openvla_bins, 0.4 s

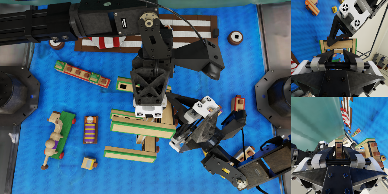R 51 13 462, -64 -67 39, -24 65 72, 31. L 12 18 436, 4 66 75, -6 75 -66, 31. Camera 678, 0 -20 -98

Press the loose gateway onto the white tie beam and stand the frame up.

128 128 128 128 128 128 0 128 128 128 128 129 128 191
